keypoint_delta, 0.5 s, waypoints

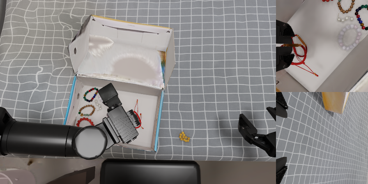R 354 668 77, -18 59 79, 97 -2 24, 82. L -74 752 36, -4 100 6, 86 0 51, 6. Camera 856, -5 98 20, 100 5 0

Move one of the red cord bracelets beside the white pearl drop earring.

L393501540498501489502500514
